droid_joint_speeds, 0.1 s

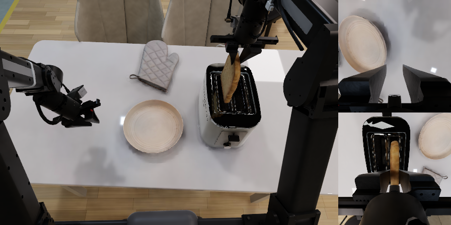R joints 5 125 122 -85 1 8, 425 -218 324, -1 0 -100, 6 100 0, 17. L joints 7 118 65 -35 29 3, 339 221 143, 2 -43 -90, -9 90 -43, 30. Camera -7 4 791, 50 -4 -86, -5 -100 2

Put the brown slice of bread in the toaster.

[-0.01, -0.01, -0.37, 0.35, 0.00, 0.02, 0.83, 0.00, 0.00, 0.00, 0.00, 0.00, 0.00, 0.64]
